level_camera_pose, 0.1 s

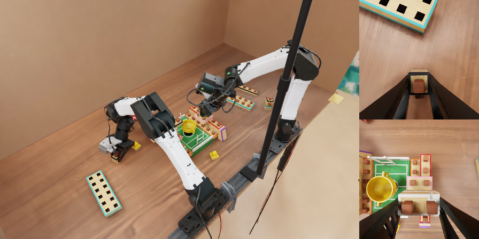R 122 794 856, -28 91 31, 73 -1 68, 63. L -267 894 673, -26 86 -43, -86 -1 50, 31. Camera 912, 0 70 71, 100 0 0
R531699464472591531573499568063 L433723418474586457414499550031

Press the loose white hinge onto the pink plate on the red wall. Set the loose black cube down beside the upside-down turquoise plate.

R531699464472591531573500568050 L434724418474586457414500550018
